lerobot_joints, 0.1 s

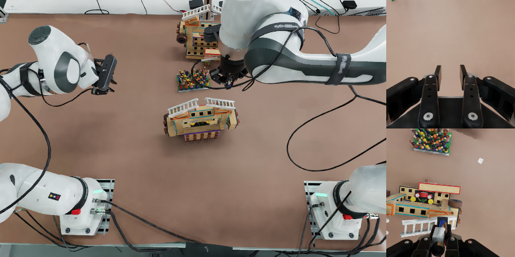R joints -15 23 82 -98 -24 99 54, 345 -51 366, 1 -3 -100, 28 -96 3, 17. L joints -14 -18 3 -153 -17 143 105, 418 399 208, 10 -21 -97, -96 25 -16, 31. Camera -49 58 1044, 33 1 -95, 1 -100 -1
{"right_j1.pos": -15.3, "right_j2.pos": 22.9, "right_j3.pos": 81.9, "right_j4.pos": -97.7, "right_j5.pos": -24.3, "right_j6.pos": 98.8, "right_j7.pos": 54.3, "right_grip.pos": 19, "left_j1.pos": -14.4, "left_j2.pos": -18.1, "left_j3.pos": 2.6, "left_j4.pos": -153.5, "left_j5.pos": -16.8, "left_j6.pos": 143.1, "left_j7.pos": 105.4, "left_grip.pos": 35}

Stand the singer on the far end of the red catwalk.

{"right_j1.pos": -21.9, "right_j2.pos": 23.0, "right_j3.pos": 81.8, "right_j4.pos": -105.8, "right_j5.pos": -24.4, "right_j6.pos": 108.1, "right_j7.pos": 55.1, "right_grip.pos": 0, "left_j1.pos": -14.4, "left_j2.pos": -18.1, "left_j3.pos": 2.6, "left_j4.pos": -153.5, "left_j5.pos": -16.8, "left_j6.pos": 143.1, "left_j7.pos": 105.4, "left_grip.pos": 35}
